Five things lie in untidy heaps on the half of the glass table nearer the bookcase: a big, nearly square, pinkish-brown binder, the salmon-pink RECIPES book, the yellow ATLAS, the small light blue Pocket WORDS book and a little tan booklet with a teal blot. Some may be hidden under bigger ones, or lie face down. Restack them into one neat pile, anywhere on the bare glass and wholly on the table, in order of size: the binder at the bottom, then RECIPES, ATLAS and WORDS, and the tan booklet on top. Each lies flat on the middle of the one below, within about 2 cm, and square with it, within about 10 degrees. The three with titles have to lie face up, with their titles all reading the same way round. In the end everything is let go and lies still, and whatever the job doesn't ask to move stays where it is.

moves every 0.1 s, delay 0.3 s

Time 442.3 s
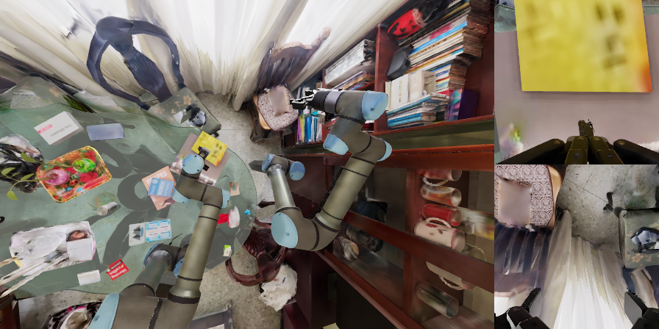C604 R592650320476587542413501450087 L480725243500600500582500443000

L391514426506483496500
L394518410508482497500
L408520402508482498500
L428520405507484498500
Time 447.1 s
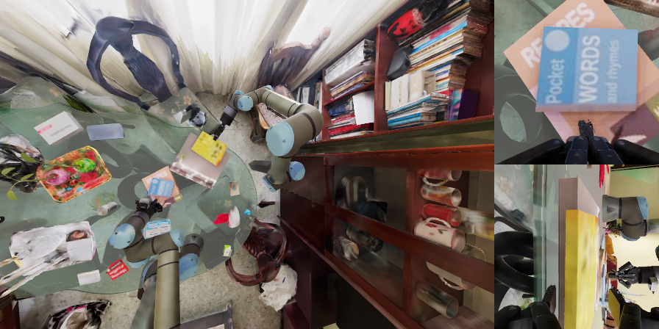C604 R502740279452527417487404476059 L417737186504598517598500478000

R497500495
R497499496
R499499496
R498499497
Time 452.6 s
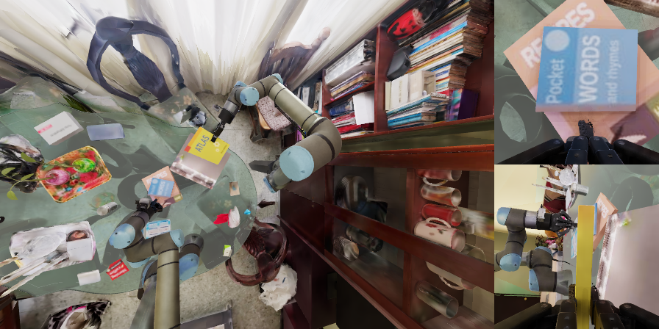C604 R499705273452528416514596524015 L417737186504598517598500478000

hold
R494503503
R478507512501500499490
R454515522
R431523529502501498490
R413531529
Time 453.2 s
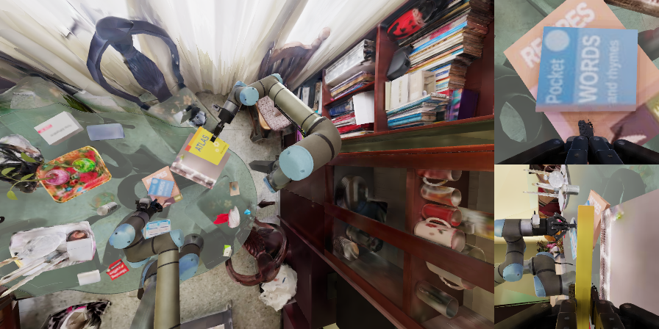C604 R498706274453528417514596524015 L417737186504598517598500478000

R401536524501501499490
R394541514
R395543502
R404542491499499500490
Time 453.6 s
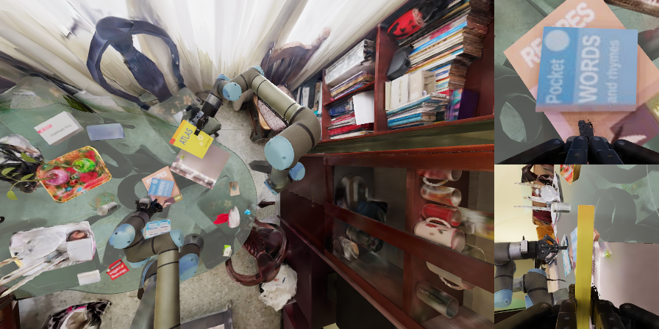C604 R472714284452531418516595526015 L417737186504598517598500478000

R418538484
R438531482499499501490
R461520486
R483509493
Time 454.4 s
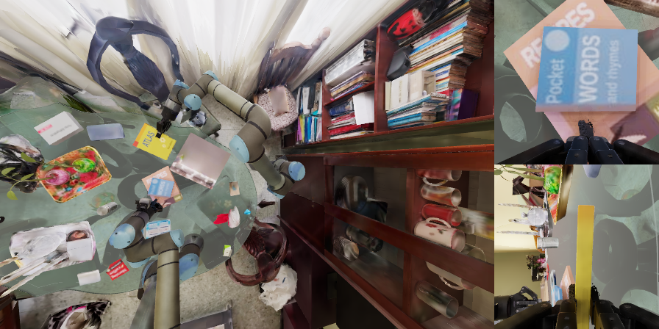C604 R423735280453530417514595526015 L417737186504598517598500478000

hold
R499507499501500499490
R499513499502500498490
R500515499502500498490
R500511499506500496514
R501508499511500493513
R500508499516500490523
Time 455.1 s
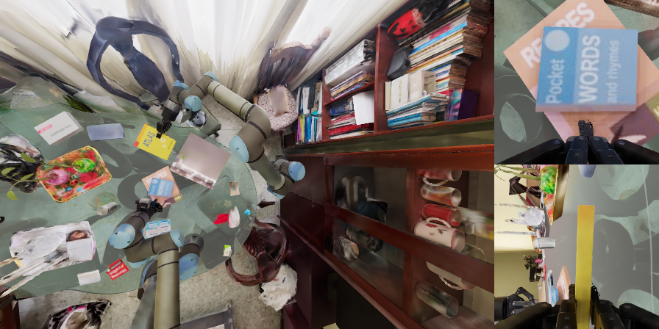C604 R422738280453532417515595528015 L417737186504599517598500478000

R500506499518500490517
R500506501519500489517
R502506502519500489508
R504505507517500490507
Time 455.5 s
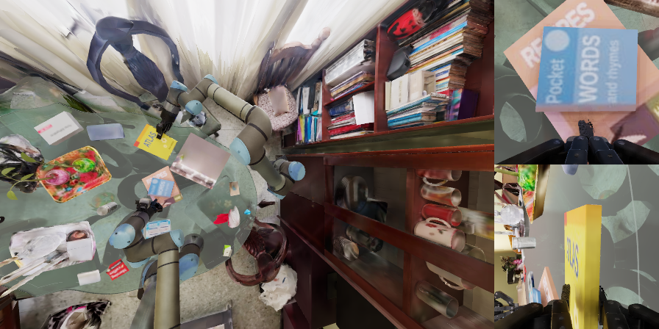C604 R422741280457547423523588541033 L417737186504599517598500478000

R505503510514500493500
R507501513510500494500
R507499514508500496500
R507499514507500496500
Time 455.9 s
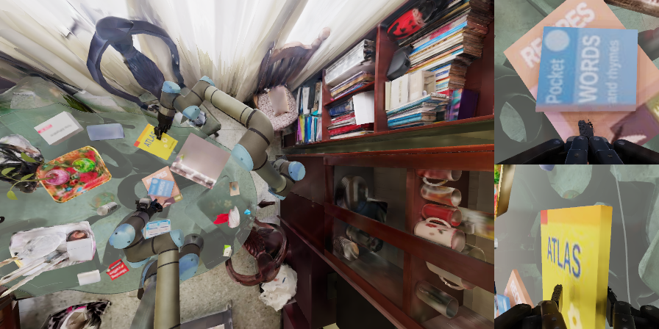C604 R423744281464568436534573559045 L417737186504599517598500478000

R504498509504500498500
R504494507507500496500
R503487506511500494500
R503473506517500491460
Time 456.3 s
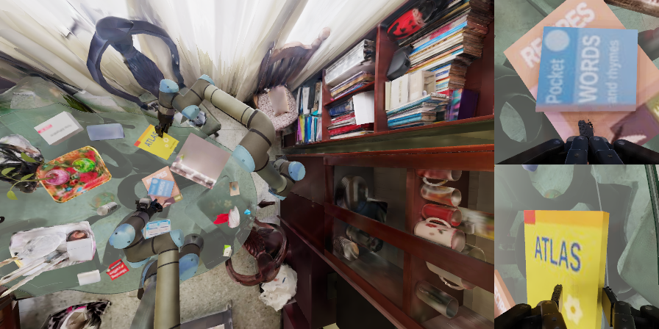C604 R426745286468576443537565566045 L417737186504599517598500478000

R501462504518500490460
R501471502512500494460
R500486501505500497471
R500499500500500500486
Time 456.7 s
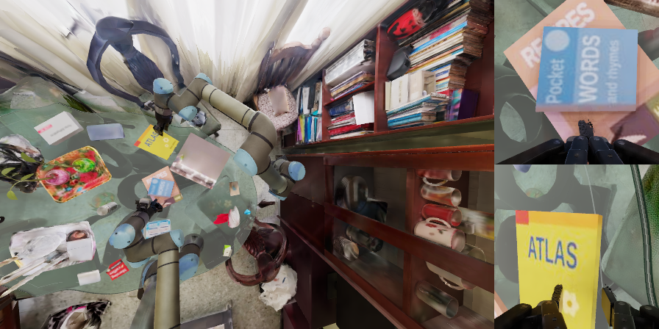C604 R427739288475586455542551575037 L417737186504599517598500478000

R500498500500500500495
R501502500
hold
hold
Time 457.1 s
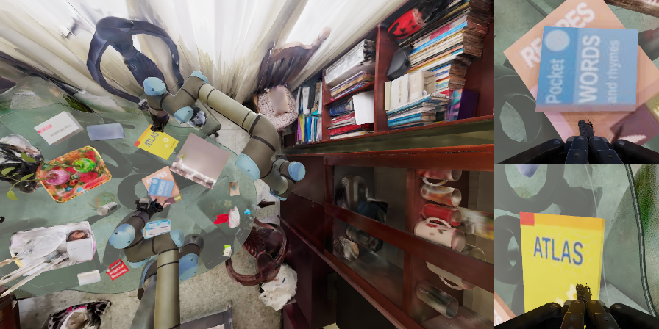C604 R427734288479590462544544578000 L417737186504599517598500478000

hold
R499499499501499500500
R499500494502495501500
R497500487503490502500
R496501478505484504500
R495501472506480505500
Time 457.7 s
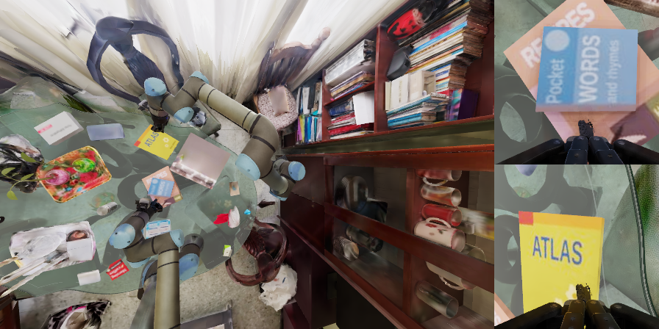C604 R427734288479590462543544579000 L417737186504599517598500478000

R495503466508476506500
R495502462508472507500
R495502458509468508500
R496502455509466508500
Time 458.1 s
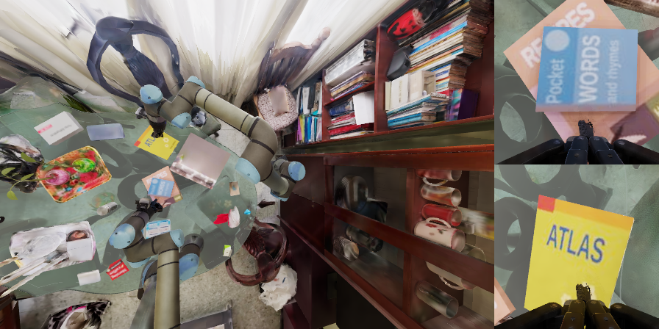C604 R426735280482591463524540588000 L417737186504599517598500478000

R496502452510464508500
R497501451510463508500
R498501451510462508500
R499501451509462507500
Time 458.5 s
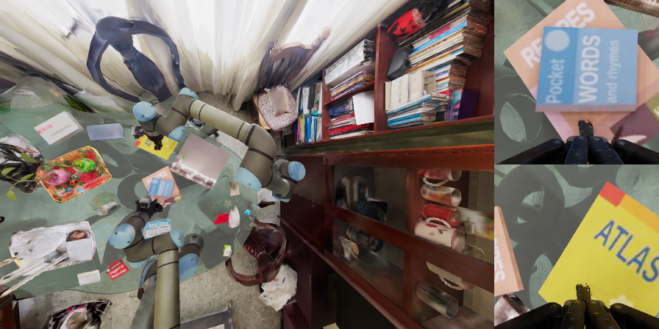C604 R424736265487594467484530594000 L417737186504599517598500478000

R500501452508462507500
R501500454508463506500
R502500457507465506500
R502500459507468505500
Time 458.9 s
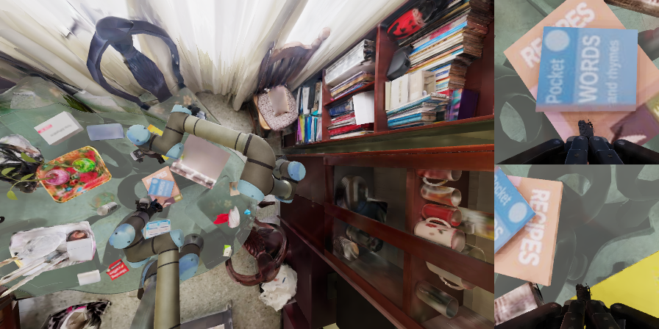C604 R424737247492596474439516578000 L417737186504599517598500478000

R502500464505471505500
R503499469505476504500
R503499475504480503500
R502499481503485502500
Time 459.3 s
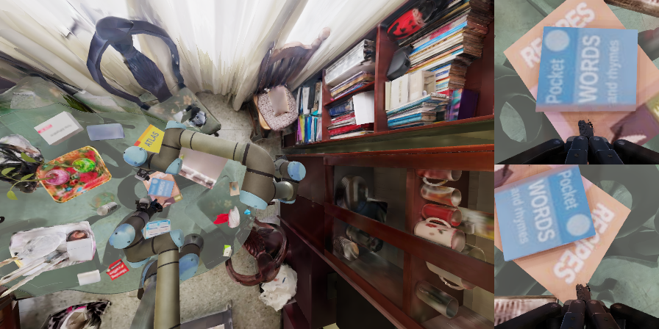C604 R424737232495598479411505546000 L417737186504599517598500478000

R501499488502490501500
R500499495501496501500
R500499498
hold
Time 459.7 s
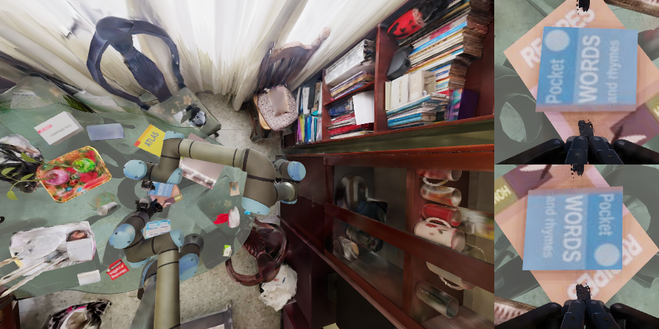C604 R425737224496598483403501523000 L417737186504599517598500478000

hold
hold
R503499499 L503500499
R506499498500501500500 L505500498
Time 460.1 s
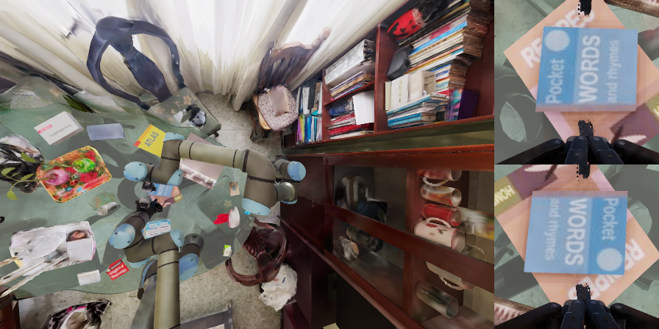C604 R425737223496599483402500521000 L417737186504599517598500478000

R506499498 L505501498
R503502498 L502504499
R500506498 L501506500
R500508498 L500508500
R500509498 L500507500
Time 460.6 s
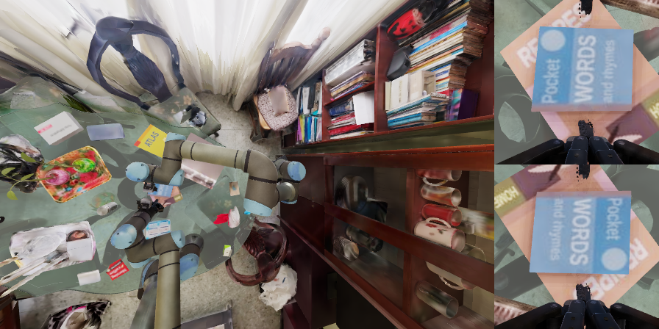C604 R427737222496599483402500522000 L419737186504598517598500478000

R500509499 L500507500
R500508499 L500506500
R500507499 L500506500
R500507499 L500505500
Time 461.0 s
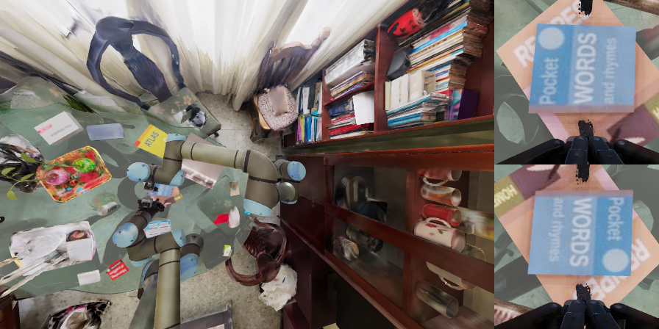C604 R427739222496599483402499522000 L419739186504598517598500478000

R500506499 L500504500
R501505498 L500503501
R500504497 L501503502
R500505496 L501502502
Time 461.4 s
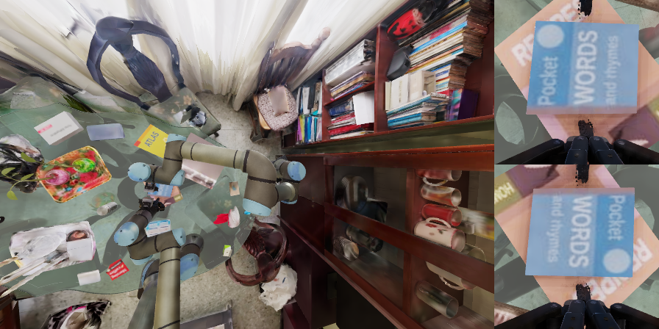C604 R427741222496599483402499522000 L419741186504598517598500478000

R499505497 L501502502
R500504497 L500502502
R500504497 L500502503
R500503497 L500501503
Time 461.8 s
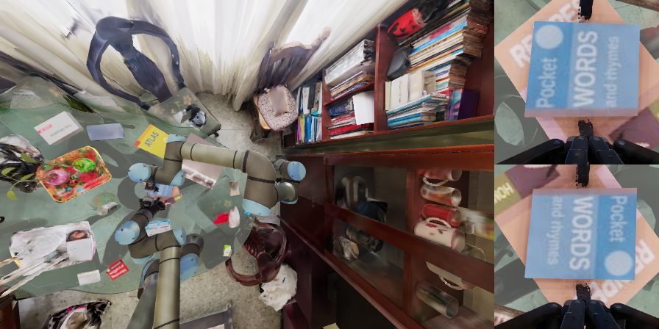C604 R427741221496599483402500522000 L419742187504598517598500478000

R499503497 L500500503
R499502497 L501500503
R499502496 L501500503
R500502497 L501500504
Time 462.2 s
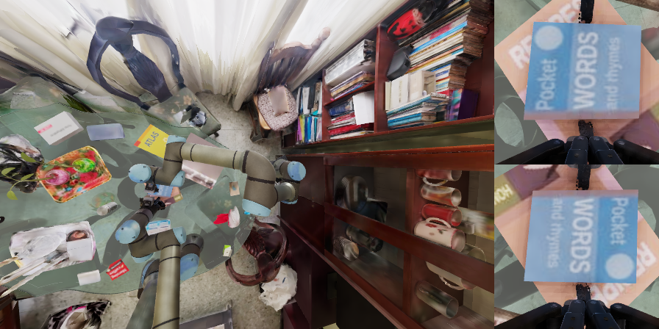C604 R427742220496599483402500522000 L419742188504599517598500478000

R500502497 L500500504
R499502497 L500500504
R499502497 L500500502
R500502498
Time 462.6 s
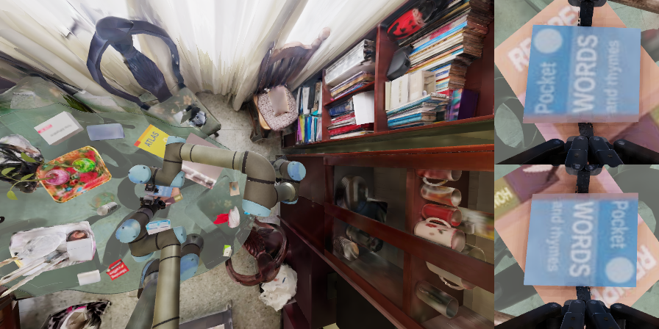C604 R426742220496599483402500522000 L420742188504599517598500478000

R501503498
R501503498
R501502498
R501502498
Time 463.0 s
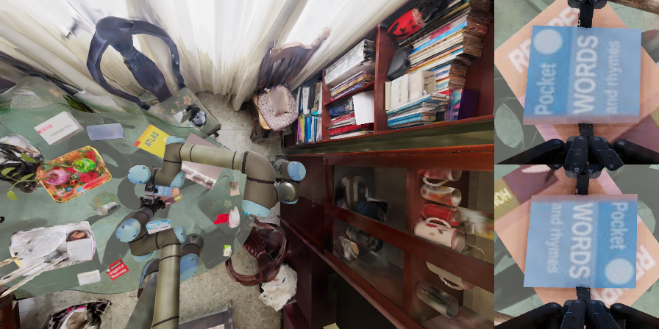C604 R426742219496599484403499522000 L419743189504599516598500478000

R501502498
R501502498
R501499497 L500496501
R501496497 L500493502
R500490499 L500487503
R499485501 L500484505
R499481509500501500500 L499480513501502500500
R499479516 L498479521
R498475528499503500500 L496476533501504500500
R497473535499503500500 L495474540500503500500
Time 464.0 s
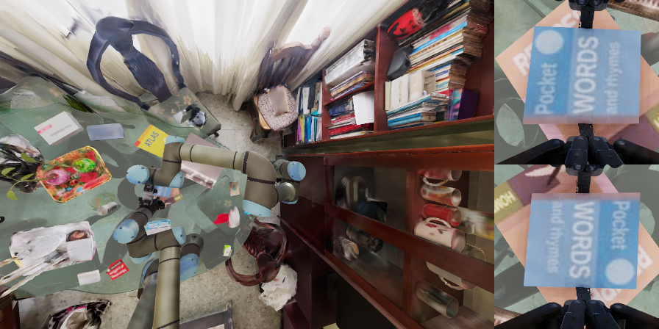C604 R426739220496599484403500522000 L419739190504599516598500478000

R497472540499504500500 L495473545500504500500
R497472540500503500500 L495473544500504500500
R498473542500504500500 L495474542500504500500
R498473542500504500500 L495473543500504500500
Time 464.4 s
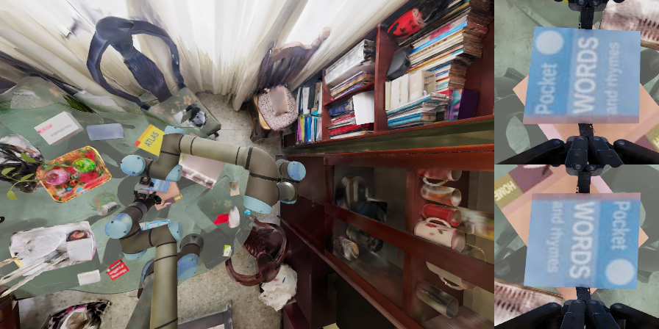C604 R426730231496598483403501526000 L418730201504599517597500474000

R498473542500504500500 L495474543500504500500
R498472542500503501500 L495474543500504500500
R498478534500503500500 L496479535500503500500
R499485527 L497483528
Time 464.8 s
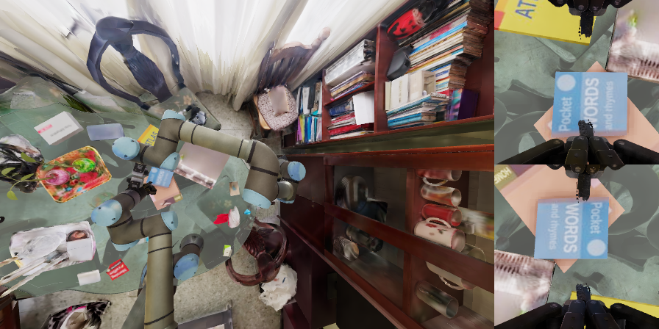C604 R425719247495598483405501531000 L416719219505599516595500469000

R499493513 L498492514
R500499507 L499497506
R500502500
R500502500
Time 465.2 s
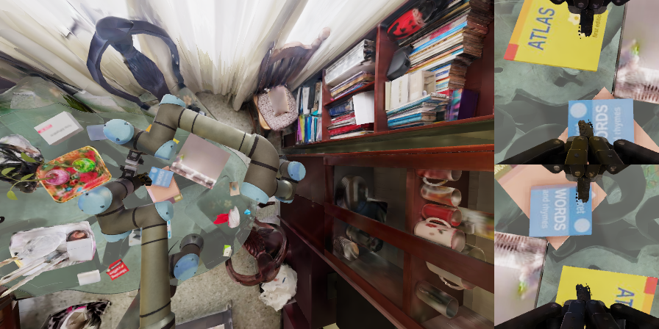C604 R424712257494598483406500534000 L414713229505599516594500467000

R500502500
R500502500
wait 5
R500504497 L500504496
R501508493 L501508491501500499500
R501512491499500501500 L501510488
R501511491 L501509488
